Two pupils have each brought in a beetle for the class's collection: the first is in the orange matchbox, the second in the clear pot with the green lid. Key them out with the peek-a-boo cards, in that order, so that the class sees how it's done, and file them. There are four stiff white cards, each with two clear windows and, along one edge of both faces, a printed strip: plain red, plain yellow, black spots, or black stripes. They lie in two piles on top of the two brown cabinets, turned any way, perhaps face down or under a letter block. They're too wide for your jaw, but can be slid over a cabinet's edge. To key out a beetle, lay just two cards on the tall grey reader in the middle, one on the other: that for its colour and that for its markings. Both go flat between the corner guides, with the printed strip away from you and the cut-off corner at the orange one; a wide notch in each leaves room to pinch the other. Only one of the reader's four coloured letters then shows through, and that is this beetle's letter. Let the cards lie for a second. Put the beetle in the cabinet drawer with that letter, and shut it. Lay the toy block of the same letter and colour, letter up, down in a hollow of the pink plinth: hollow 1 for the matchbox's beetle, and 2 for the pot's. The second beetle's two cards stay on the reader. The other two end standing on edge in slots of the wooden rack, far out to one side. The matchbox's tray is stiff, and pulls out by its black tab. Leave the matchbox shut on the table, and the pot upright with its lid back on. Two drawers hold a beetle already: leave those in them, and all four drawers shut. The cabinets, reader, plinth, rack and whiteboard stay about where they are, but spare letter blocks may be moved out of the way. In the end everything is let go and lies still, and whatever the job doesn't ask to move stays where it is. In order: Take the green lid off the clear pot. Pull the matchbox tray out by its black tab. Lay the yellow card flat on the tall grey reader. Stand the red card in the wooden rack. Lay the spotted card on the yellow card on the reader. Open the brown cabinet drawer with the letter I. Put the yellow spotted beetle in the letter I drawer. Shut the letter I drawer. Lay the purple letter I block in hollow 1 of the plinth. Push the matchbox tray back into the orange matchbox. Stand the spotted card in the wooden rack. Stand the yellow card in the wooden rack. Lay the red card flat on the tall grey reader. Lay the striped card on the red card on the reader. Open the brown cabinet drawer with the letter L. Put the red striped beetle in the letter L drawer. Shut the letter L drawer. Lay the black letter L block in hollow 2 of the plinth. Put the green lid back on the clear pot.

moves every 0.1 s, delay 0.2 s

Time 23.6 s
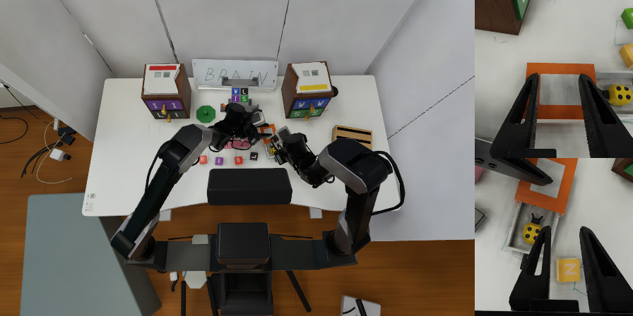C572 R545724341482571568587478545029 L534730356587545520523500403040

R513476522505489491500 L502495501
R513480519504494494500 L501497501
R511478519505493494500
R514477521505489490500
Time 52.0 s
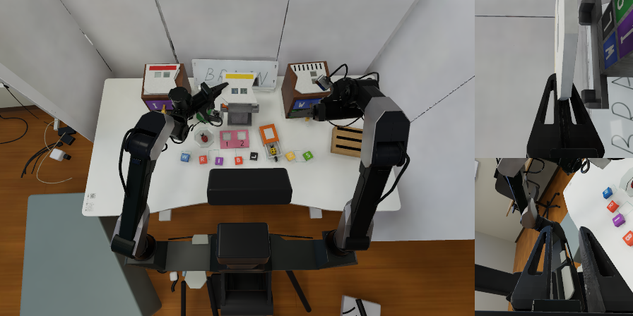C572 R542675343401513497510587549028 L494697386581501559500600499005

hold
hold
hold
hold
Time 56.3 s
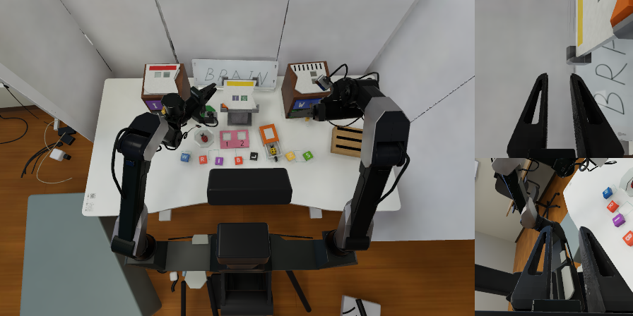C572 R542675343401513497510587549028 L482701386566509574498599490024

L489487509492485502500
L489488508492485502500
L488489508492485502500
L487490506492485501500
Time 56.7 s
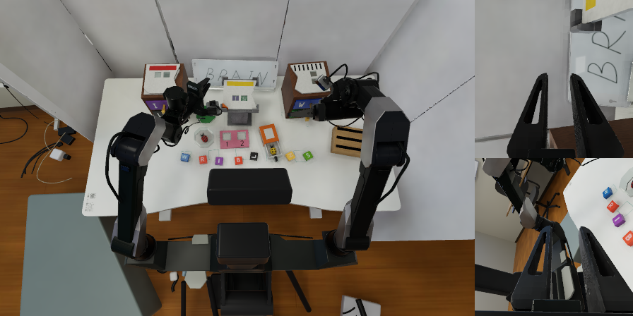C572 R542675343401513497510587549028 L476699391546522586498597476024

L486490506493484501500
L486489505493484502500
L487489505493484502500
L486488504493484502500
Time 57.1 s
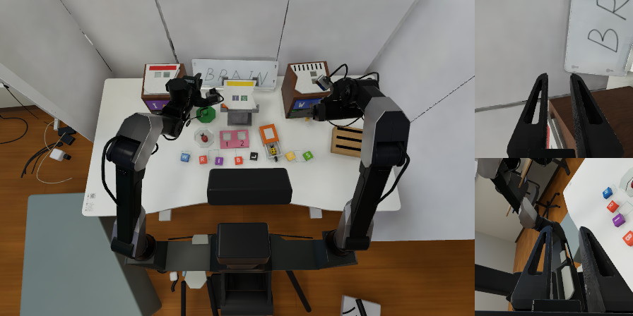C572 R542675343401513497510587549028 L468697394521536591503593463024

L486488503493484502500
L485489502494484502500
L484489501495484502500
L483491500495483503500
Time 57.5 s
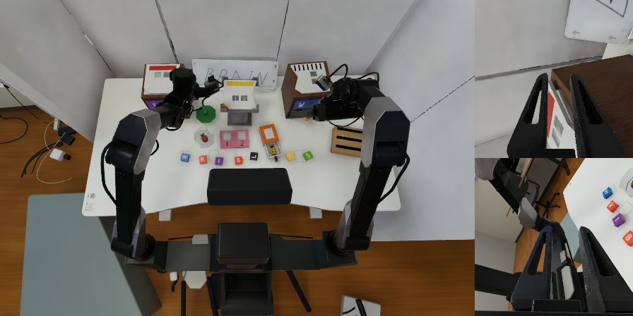C572 R542675343401513497510587549028 L462694396500544590509589456024

L482491501495483503500
L492496501497491502500
L492500502497492501500
L487503502496490501500
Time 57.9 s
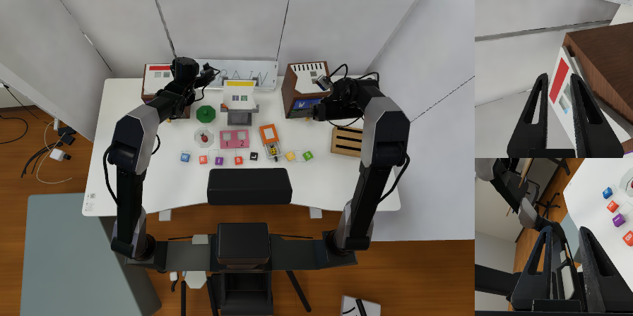C572 R542675343401513497510587549028 L454689396478549584517587454024

L488502504498490501500
L491503503498493501500
L494508501498496501500
L496510501499497501500
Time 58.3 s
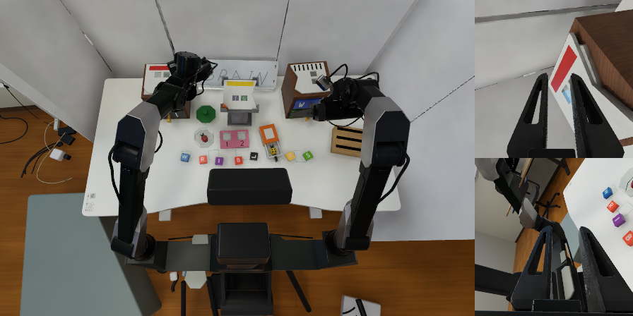C572 R542675343401513497510587549028 L450688397468551580522586453024

L497510500
L497511500499498500500
L496511500499497500500
L497509500
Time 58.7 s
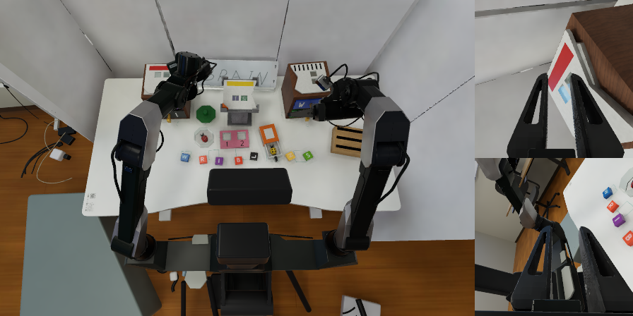C572 R542675343401513497510587549028 L449691397465552578522585453024

L498507500
L499503499
L499502499
L499502499
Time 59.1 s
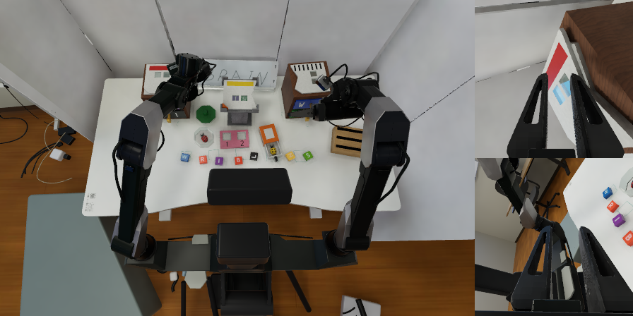C572 R542675343401513497510587549028 L448693397464552577523585453024

L499502499
hold
hold
hold
hold
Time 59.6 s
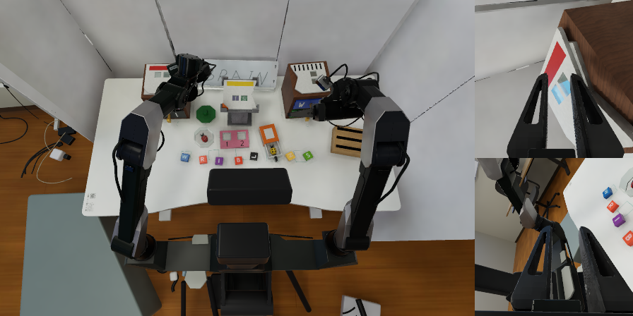C572 R542675343401513497510587549028 L448693397464553577523585453024

L498504499
L496509498
L492508498
L490504499
L486498500
L482498500
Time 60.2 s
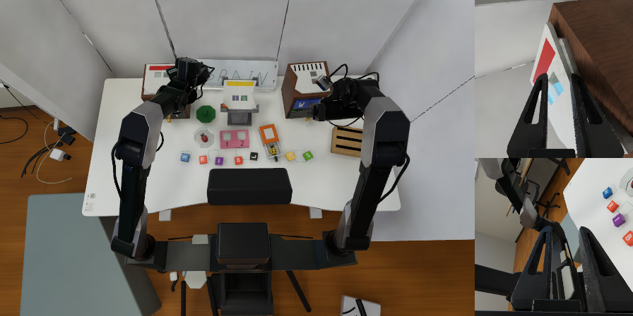C572 R542675343401513497510587549028 L446697397463553577524585453024

L479499500
L483499500
L487499499
L492499499
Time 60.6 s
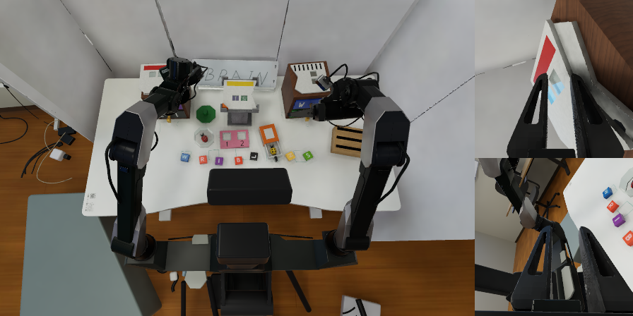C572 R542675343401513497510587549028 L440696397463553577524585453024

L494499500
L494499500
L491499500
L490499500
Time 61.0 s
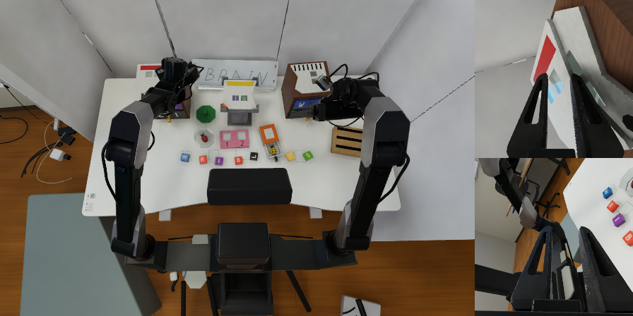C572 R542675343401513497510587549028 L437696397463553577524585453024

L492499500
L495499500
L498499500
hold
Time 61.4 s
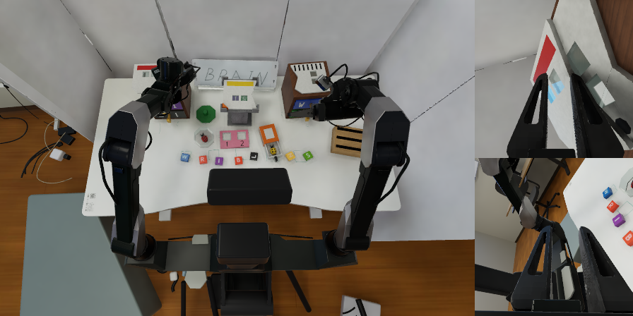C572 R542675343401513497510587549028 L434696397463553577524585453024

hold
hold
L502492500
L504484500500499499500
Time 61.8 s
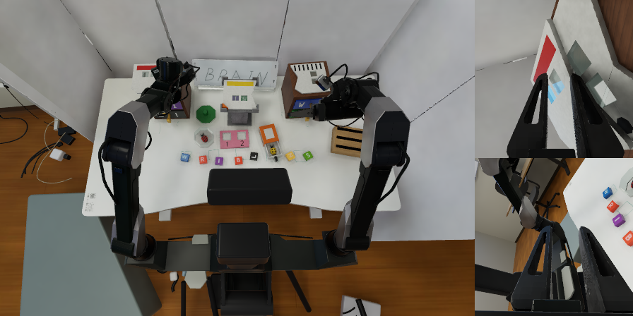C572 R542675343401513497510587549028 L434696397463553577524585453024

L490482501502504498500
L475483502503510498500
L462487500502510499500
L459487500505510498500
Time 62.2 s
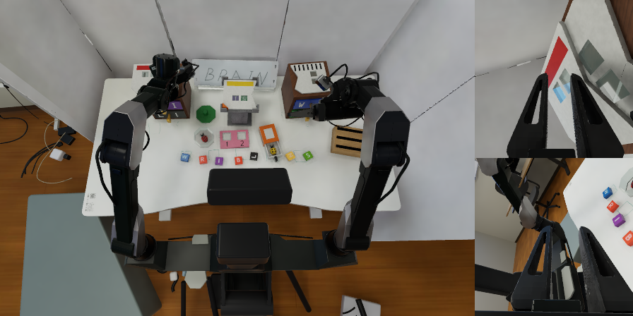C572 R542675343401513497510587549028 L433693397468553579522585452024

L461488500508512497500
L471493498505507498500
L473495498506507497500
L477496499509513496500
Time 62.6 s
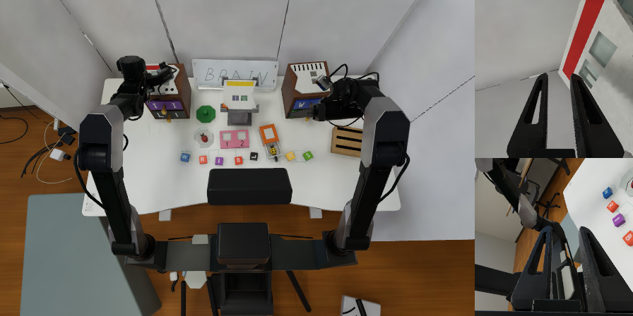C572 R542675343401513497510587549028 L416689398483548586517587454024

L469502496510512495500
L468506495509511494500
L472509493508512494500
L474512491508512493500
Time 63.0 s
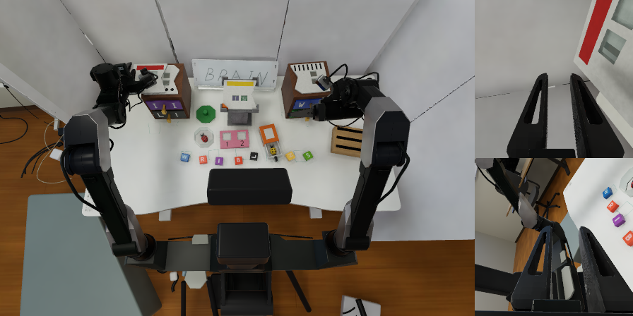C572 R542675343401513497510587549028 L410687397503536593515592463024

L477514489508512494500
L479515488508512496500
L484516489508513497500
L487517490508513498500
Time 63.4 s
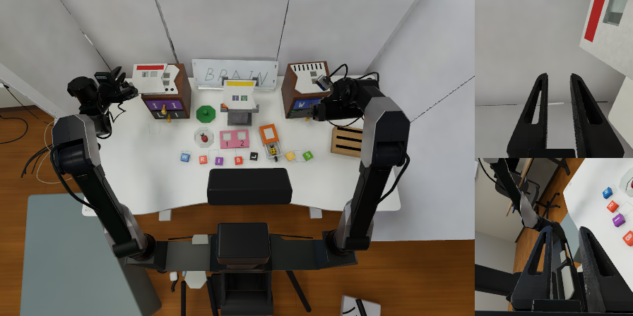C572 R542675343401513497510587549028 L402688394525522594515595474024

L493519492508513501500
L496520494508513503500
L502522498509513504500
L505523501510512506500
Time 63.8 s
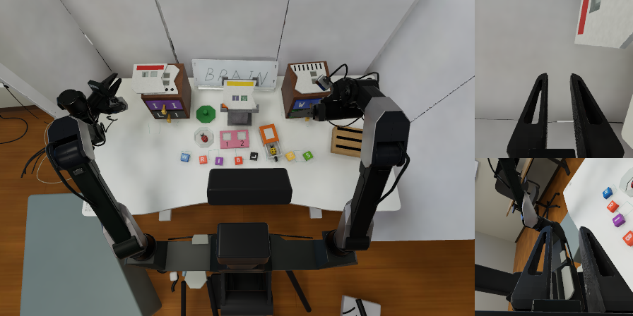C572 R542675343401513497510587549028 L399692389547508588510599486024

L513524508509511506500
L517522513507509504500
L514516510504506502500
L514511512501503501500
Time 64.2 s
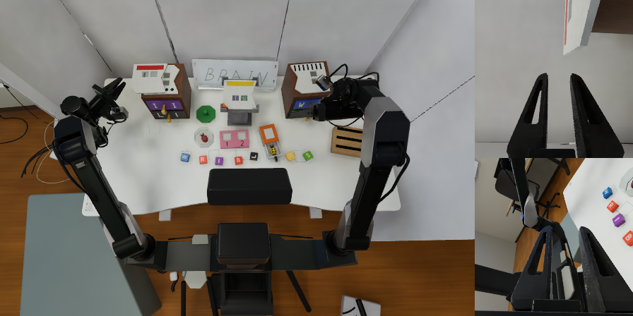C572 R542675343401513497510587549028 L401697390557501582501600498024

L512505514
L513501514
L512501511
L509502509
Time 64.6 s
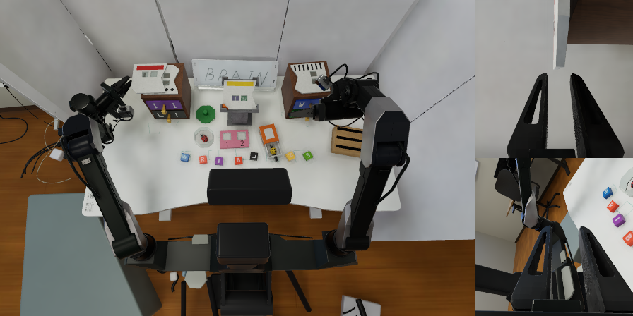C572 R542675343401513497510587549028 L406699395560500580499600501024

L509502508
L508502507
L508502507
L508502507
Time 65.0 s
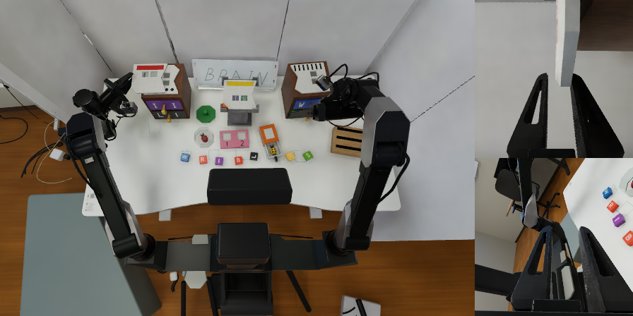C572 R542675343401513497510587549028 L408699398560500580499600501024

L507502506
L505501503
L503501502
L503501501
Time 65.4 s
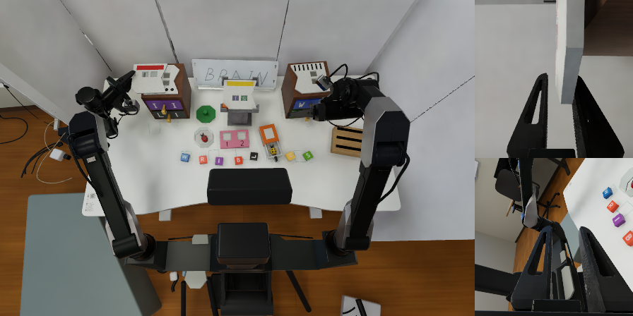C572 R542675343401513497510587549028 L410699400560499580499600501024

L503501501
L503501501
L502501501
hold
hold
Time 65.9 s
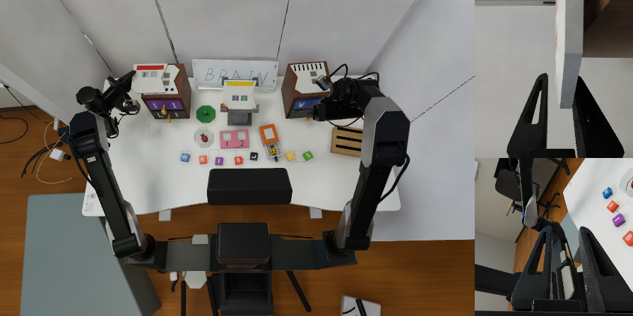C572 R542675343401513497510587549028 L410700400561500579499600501024

hold
L500500500499500500476
L500500500499500500476
L500499500500500500489
